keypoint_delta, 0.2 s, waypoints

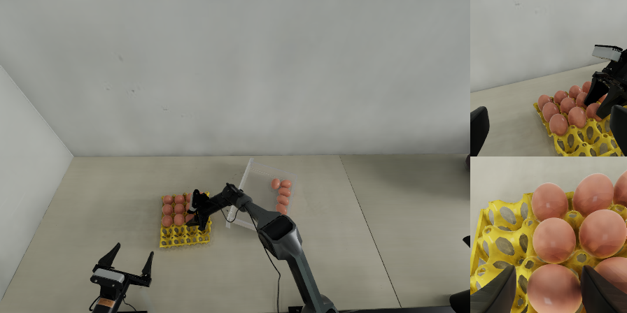R -156 900 404, -76 63 -14, -4 16 99, 51. L -287 753 223, 18 12 98, 97 13 -19, 99. Camera 968, 2 78 63, 100 -3 0

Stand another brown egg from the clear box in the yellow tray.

R508466508501503506502501497 L500500500505500499496500501
